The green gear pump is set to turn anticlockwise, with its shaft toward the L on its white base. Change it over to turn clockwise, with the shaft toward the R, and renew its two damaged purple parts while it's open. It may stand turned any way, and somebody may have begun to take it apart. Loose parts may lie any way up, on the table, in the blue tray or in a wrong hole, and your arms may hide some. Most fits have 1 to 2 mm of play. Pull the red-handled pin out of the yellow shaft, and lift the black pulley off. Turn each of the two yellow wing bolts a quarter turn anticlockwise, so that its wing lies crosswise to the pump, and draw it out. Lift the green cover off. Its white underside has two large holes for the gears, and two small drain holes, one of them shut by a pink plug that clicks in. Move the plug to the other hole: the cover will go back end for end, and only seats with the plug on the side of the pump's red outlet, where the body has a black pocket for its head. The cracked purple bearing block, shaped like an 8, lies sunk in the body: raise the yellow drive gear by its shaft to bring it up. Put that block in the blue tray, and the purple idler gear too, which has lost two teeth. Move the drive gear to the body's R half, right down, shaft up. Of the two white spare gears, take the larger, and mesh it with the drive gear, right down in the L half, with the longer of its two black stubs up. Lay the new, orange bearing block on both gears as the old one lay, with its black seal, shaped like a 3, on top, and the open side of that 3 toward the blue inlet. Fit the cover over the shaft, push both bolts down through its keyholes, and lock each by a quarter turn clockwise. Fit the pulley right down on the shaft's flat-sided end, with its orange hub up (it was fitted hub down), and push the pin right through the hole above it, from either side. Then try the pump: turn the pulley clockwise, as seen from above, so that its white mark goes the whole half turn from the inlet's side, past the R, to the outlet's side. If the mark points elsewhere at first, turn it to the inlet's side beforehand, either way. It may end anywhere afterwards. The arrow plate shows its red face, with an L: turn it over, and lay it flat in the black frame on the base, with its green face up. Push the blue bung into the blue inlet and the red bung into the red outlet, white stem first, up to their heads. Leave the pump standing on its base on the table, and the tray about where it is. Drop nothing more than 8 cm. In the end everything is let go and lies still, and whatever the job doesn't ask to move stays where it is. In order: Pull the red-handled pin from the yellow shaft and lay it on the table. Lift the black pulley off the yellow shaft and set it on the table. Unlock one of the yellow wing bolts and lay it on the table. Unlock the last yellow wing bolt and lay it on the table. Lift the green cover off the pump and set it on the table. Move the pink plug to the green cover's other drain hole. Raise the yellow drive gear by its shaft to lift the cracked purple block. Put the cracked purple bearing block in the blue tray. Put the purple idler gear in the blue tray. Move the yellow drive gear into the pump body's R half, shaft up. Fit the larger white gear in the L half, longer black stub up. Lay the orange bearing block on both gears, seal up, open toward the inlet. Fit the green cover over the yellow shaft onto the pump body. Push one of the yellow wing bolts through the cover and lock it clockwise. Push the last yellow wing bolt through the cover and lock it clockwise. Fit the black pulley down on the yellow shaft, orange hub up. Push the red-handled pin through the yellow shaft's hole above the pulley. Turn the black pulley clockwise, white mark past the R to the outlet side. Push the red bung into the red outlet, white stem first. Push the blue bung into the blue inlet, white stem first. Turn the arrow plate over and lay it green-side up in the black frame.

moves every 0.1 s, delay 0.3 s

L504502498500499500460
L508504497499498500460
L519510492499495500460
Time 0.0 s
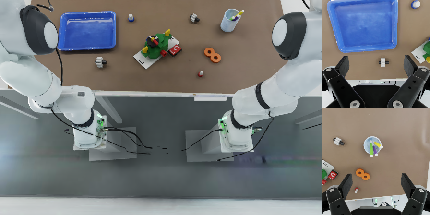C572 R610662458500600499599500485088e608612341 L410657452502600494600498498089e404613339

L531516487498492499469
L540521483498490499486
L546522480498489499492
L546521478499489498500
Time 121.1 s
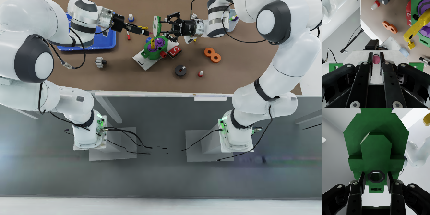C572 R501692412409466476493569428041e603623364 L489701410593534488484570570014e405611321

L500497505
L499494508
L499486516
L499478524
L500473529501500500490
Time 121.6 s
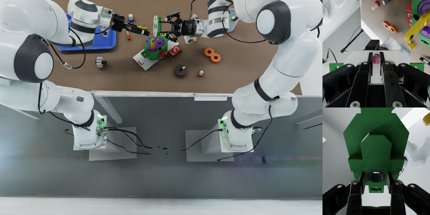C572 R501692412409466476493569428041e603623364 L489701410593534488484570569014e405611321

L501472530
L501478526
L502485522
L502494516
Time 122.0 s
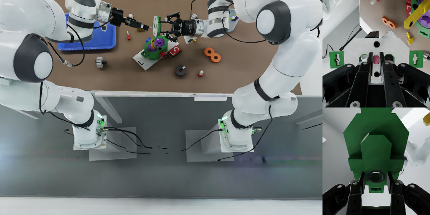C572 R501692412409466476494569428041e603623364 L488694416593535490482569570014e405611321

L502500512
L501503509
L501504509
L501505509
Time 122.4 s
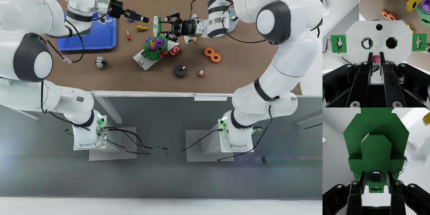C572 R501692412409466475494569428041e603623364 L489689419593535490482568571014e404611321

L500505509
L500504508
L500504508
L500504508
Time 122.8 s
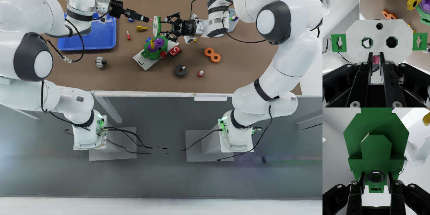C572 R501692412409466475494569428041e603623364 L489689420593535490482569570014e404611322

L500504508
L500504508
L500504508
L500504508
L501503506
L501502503
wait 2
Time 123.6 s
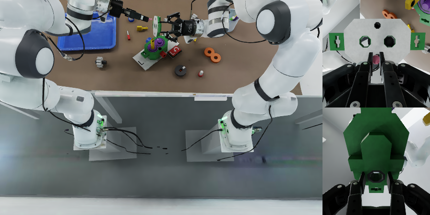C572 R501692412409466475494569428041e603623364 L488690421593534489483570569014e405611324

hold
hold
L504500499
L507501500
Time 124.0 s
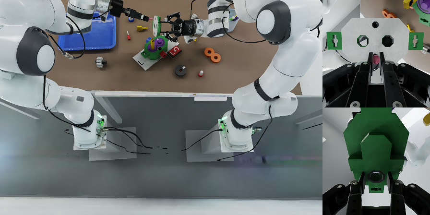C572 R501692412409466475494570428041e603623364 L489690422593534488483570569014e405611326

L507501500501501500490
L508502502
L509502503
L507502503
L506502504
L504502504
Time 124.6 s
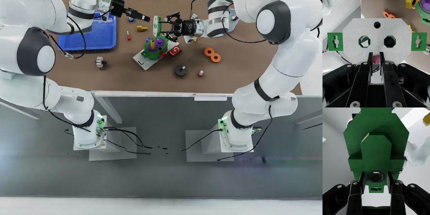C572 R501692412409466475494570428041e603623364 L490690421593534487484570570014e405611326

L503502504
L503502503
L503502503
L503501503
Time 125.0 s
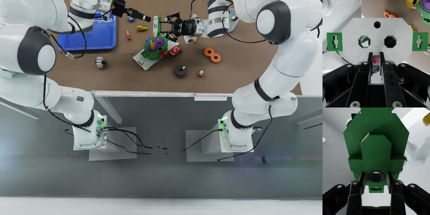C572 R501692412409466475494570428041e603623364 L491690421593534487484570570014e406611327

L503501503
L503501503
L503501503
L503501503
L503501503
L503501503
L502500502
L502499501
L501499501
L501499501
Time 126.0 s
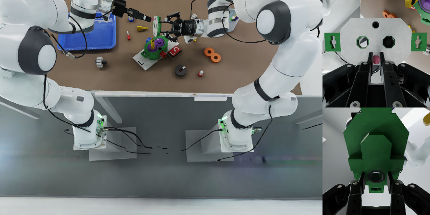C572 R501692412409466475494570428041e603623364 L491691422593535487484570570014e406611327

L501499501
L501499501
L501499501
hold
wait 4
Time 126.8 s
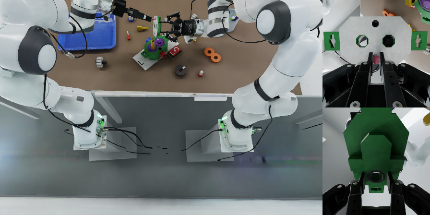C572 R501692412409466475494570428041e603623364 L492691422593534488484570570014e406611327

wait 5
L501500499
L502500499
L503501500
L504501500
L505501500
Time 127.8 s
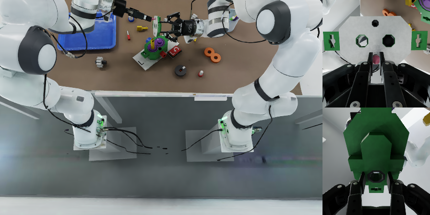C572 R501692412409466475494570428041e603623364 L492691422593534488484570570014e406611327

L506501500
L504501500
L503501501
hold
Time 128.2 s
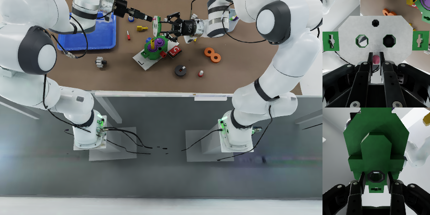C572 R501692412409466475494570428041e603623364 L493691422593534488484570570014e406611327

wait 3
L505501500
L507501500
L508501500
L509501501
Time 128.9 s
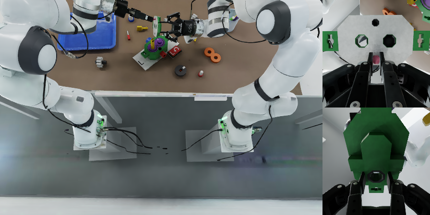C572 R501692412409466475494570428041e603623364 L494691422593534488484570570014e406611328

L509501501
L509502500
L509502500
L507501500
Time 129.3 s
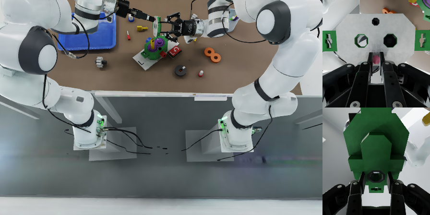C572 R501692412409467475494570428041e603623364 L496691422593534488483569570014e407611328

R499499499 L507501499
R499498499 L506501499
R498498499 L506501499
R499498499 L506501499
R499498499 L506501499
R499498499 L506501499
R498498499 L506501499
R498498499 L506501498
R498498498 L505500498
R498498498 L505500497
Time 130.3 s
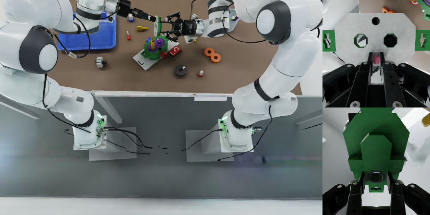C572 R501692412409467476494570428041e603623364 L497692423593534489483569570014e407611329

R498498498 L504500497
R497498498 L504500497
R497498498 L504500497
R497498498 L504500497
R498498498 L504500497
R498498498 L504500497
R497498498 L504500497
R498498498 L503500497
R497498498 L502500498
R497498498 L501500499
R498498498 L500500499
R498498498 L500500499500500500514
R497498498 L500500499500500500511
R497498498 L500500499500500500511
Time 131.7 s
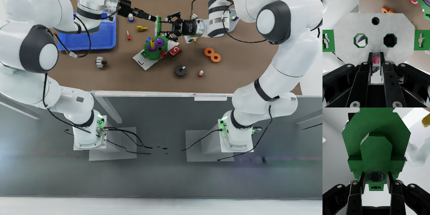C572 R501692413409467476494570428041e603623364 L497692423593534489483569570014e407611329

R498499498
R498499499 L499498498
R498499499 L499498498
R498499499 L499498498
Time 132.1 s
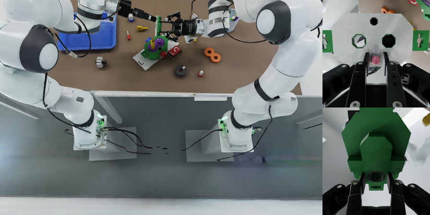C572 R501692412409466476494570428041e603623364 L497692423593534489483569570025e407612329

R498499499 L499498498
R498499499 L499498498
R498499499 L499498498
R498499499 L499498498
R498499499 L499498498
R498499499 L499498498
R498499499 L499498498
R498499499 L499498498
R498499499 L499498498
R498499499 L499498498
R498499499 L499498498
R498499499 L499498498
R498499499 L499498498
R498499499 L499498498
R498499499 L499498498
R498499499 L499498498
R498499499 L499498498
R498501501501499499490 L495497499
R499502503502498497490 L491495499
R500507510505496493490 L480491500
R502512517507495490490 L469488502
R504518525509494485490 L455486503501500505500
R508521530511493484490 L443486503502500510500
R511521529509494486490 L445487502502500511500
R513525534510494484490 L444488500502499517500
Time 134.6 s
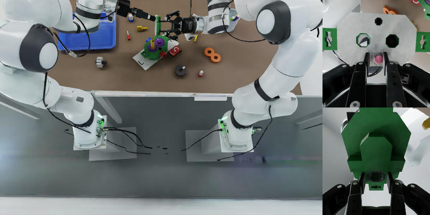C572 R500693414408474469502574432041e603623364 L494691423594533488484570570025e406611329

R514530537511493483490 L443492498502499522500
R514534541513492481490 L440494497503498527500
R514535545513492480490 L438493498503497529500
R514536546513492480490 L437494499504496530500
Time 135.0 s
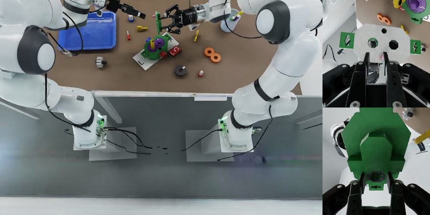C572 R502696421408494461519579442041e603623365 L482689424588545487478564573025e405611324

R514537546513491479490 L437496500504496530500
R514537546513491479490 L437497500504496530500
R514538546513491479490 L437498500504496530500
R515538546513491479490 L442498500504496528500
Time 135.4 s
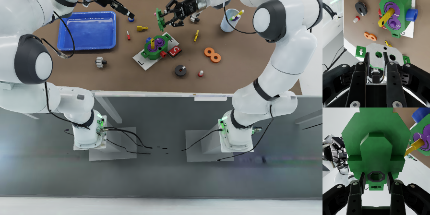C572 R505702430413516454538581456041e602625368 L469688424575565488465554577025e404611318

R516539547513491479490 L446498499503496525500
R516539547513492479490 L456497498502495519500
R516540548513492479490 L462498498501495515500
R517540547513492479490 L470498497500495511500
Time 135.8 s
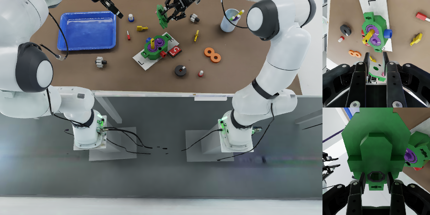C572 R508709442426544450562575475041e599630373 L454688425553584492453537580025e405612312

R517541547513491479490 L474498497500495508500
R517541547513491478490 L477498497499495507500
R518541547513491478490 L478498498499495506500
R519540546513491478490 L478497498499494506500
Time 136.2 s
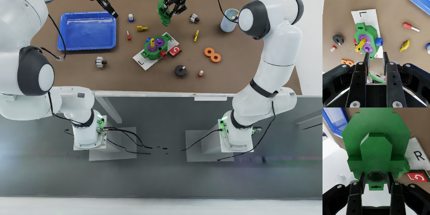C572 R511716453442566452577563492041e594637378 L451688425546588494451532581025e406612311

R520539544512491477490 L478497498499494506500
R522539543512491477490 L478497498499494506500
R522539543512491477490 L479497498499495506500
R520542538510493480490 L479497498499495506500
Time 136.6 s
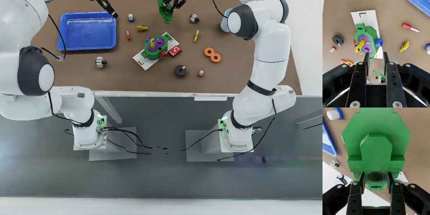C572 R513723464461583460589546508041e587645383 L450688425546589494451531581025e406612311

R519543531508494483490 L479497498499495506500
R518539523505496487490 L478498498499495505500
R518536515502498491490 L478498498499495505500
R518532510500499493490 L478498498499495505500
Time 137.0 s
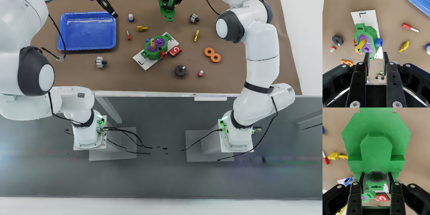C572 R515730474479593469594528520041e581655387 L451688425546589494451531581025e406612311

R518529507499499494490 L479498498499495505500
R518526506500499495490 L479498497499495505500
R517525505500499495490 L482497497500495505500
R517525505500499495490 L485497497500496504500
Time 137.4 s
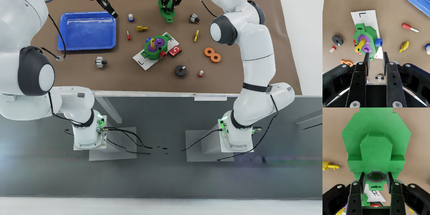C572 R515736477483594470595524521041e578660389 L450688425545589494450531581025e406612310

R517524505500499495490 L487497497500496504500
R516525506501499495490 L487498497500497504500
R516526506501499495490 L487499497500497504500
R516526506501499495490 L487499497499497504500
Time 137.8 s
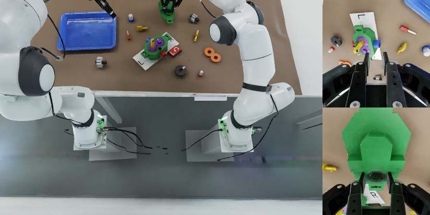C572 R516738476483594469595524521041e578662389 L448687425545589494449531580025e406612310

R516525505501499495490 L487499497499497504500
R516523505501499495490 L487499497500496504500
R516521504500499496490 L487498498500496504500
R517520504500499495490 L487498498500496504500
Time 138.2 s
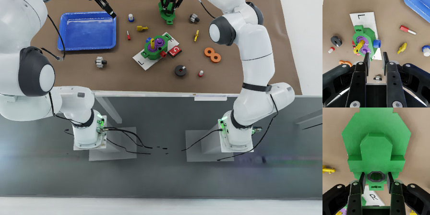C572 R516740477484594470595523521041e578662389 L448688425545589494449531580025e406612310

R517519504500499496490 L487498498500496504500
R517519504500499496490 L486499498500497504500
R517519504500499496490 L486499498500497504500
R517519504500499496490 L487499498500497504500
R517519504500499496490 L487498498500497503500
R514517503500499496490 L487498498500497503500
R509512502500498497490 L487498498500497503500
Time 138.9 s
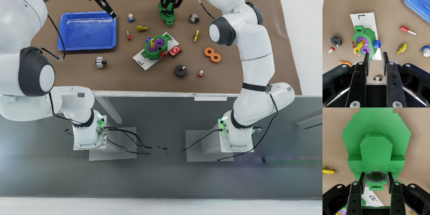C572 R516741477484594470595523521041e578663390 L448688424544589494449531580025e407612310

R504506501 L487498498500497503500
R503502501 L487498498500497503500
R503502501 L488499498500497503500
R503502501 L492499498500498502500
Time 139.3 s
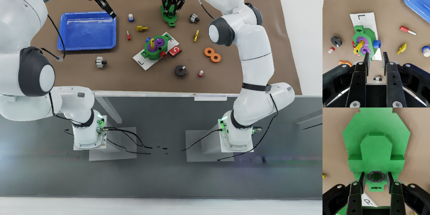C572 R519745477486594469596520520041e578664390 L448687425544590494448531580025e407612310

R503502501 L497500498
R503502501 L499501498
R502502501 L499502498
R502502501 L499503498
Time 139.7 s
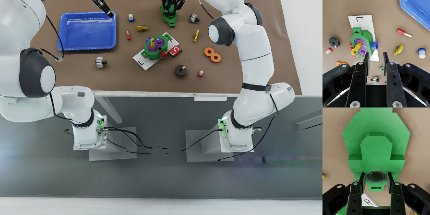C572 R519745477487594469596520521041e578664390 L445687425543590495446530579025e407612309

R502502500e499499499 L499503498
R502502500e499499499 L499502498
R501502500 L499502498
L499502498
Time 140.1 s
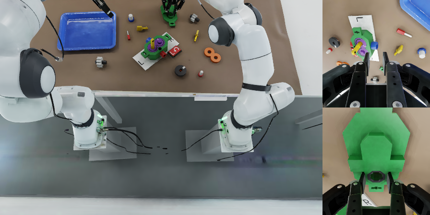C572 R519745478488595470596520522041e578664390 L445686424543590495446530579025e407612309

Re501499500 L499502499
Re501499500 L499502499
Re501499500 L500502499
Re501499500 L500502499
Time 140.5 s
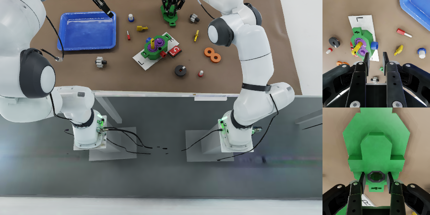C572 R520745478488595470596519522041e577664390 L445687424543590495446530579025e407612309

Re501499500 L500502499
Re501499500 L499502499
Re501498500 L499502499
Re501498500
Re501497499
Re501496499
R500501499500501501538e501496499
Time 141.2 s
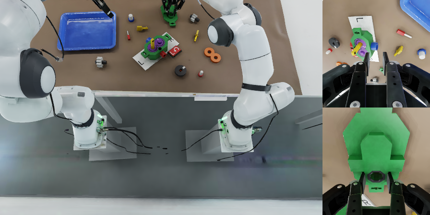C572 R520745478489595470596519523041e577665390 L445687424542591495446530579025e407612309

R500501499500501501538e501495499
R500501499500501501538
R500501499500501501532
R498499499500501501519
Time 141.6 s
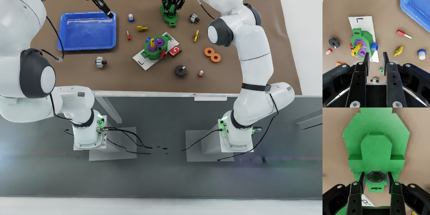C572 R520745478489595470596519523044e577665390 L445687424542591495446530579025e407612309

R497498499500501502505
R497497499
R497497499
R497497499
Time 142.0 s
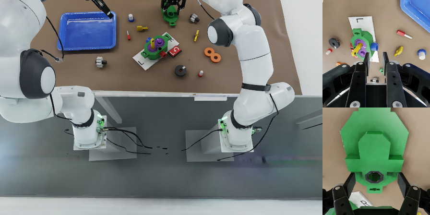C572 R520746478489595470596518523079e577666390 L445687424542591495446530579025e407612308

R497497499
R497497499
R497497498
R499498498
R500498497
R501497497
R501497497
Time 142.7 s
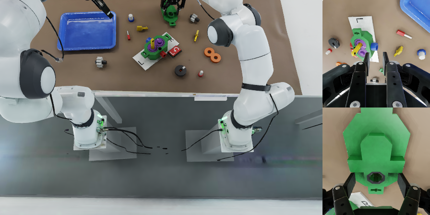C572 R520746478488595470596520522079e577666390 L445687424542591495446529579025e407612308

R501497497
R501497497
R501497497
R501497497
R501497497
R500498498
R500499498
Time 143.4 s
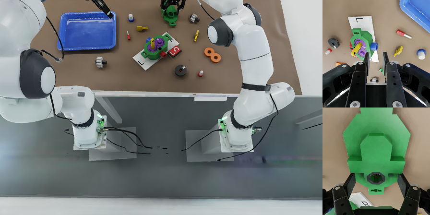C572 R520746478487595470596520522079e578665390 L445687424542591495446529579025e407612308

hold
hold
hold
hold
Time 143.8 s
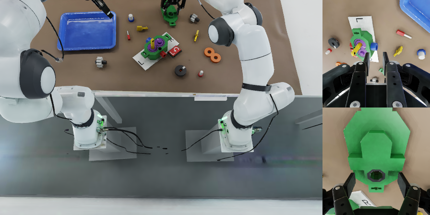C572 R520745478487594470596520522079e578664390 L445687424542591495446529579025e407612308

hold
R500495501
R500491501
R500482502
R501473503
R499463494502498500500
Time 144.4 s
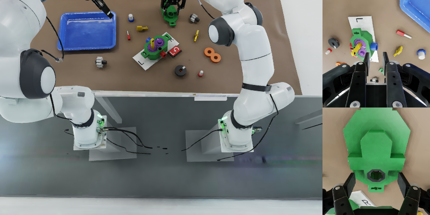C572 R520745478487594470596520522079e578663390 L445687424542591495446529579025e407612308

R497455486505497501500
R494460471508495501500
R491469458511494501500
R490478447512493501500
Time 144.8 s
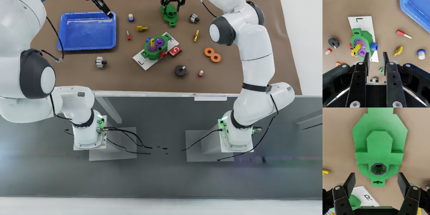C572 R519737478486595473595521523079e579657387 L445687424542591495446529579025e407612308

R496488454508495500500
R499491453509495500500
R499490456511494501500
R495489455513493502500
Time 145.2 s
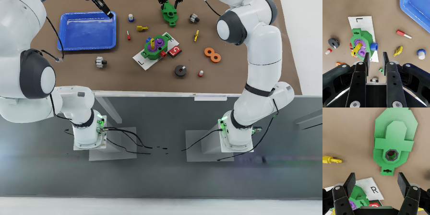C572 R514727469484597483593521531079e580640376 L445687424542591495446529579025e407612308

R497490464510494500500
R496487463511494500464
R495485464513494500464
R492484461515493501464
